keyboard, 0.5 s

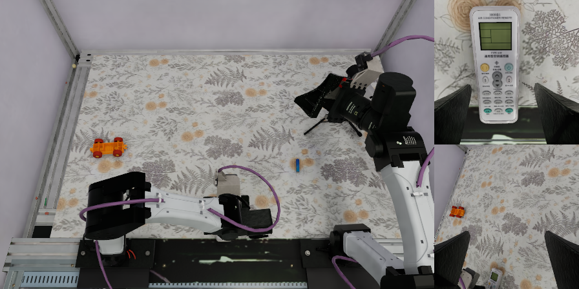R 220 651 478, -51 31 80, 79 53 30, 85. L 17 945 268, -2 86 51, 100 1 3, 70. Camera 976, -1 88 48, 100 1 0

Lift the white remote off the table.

L> a1 x1
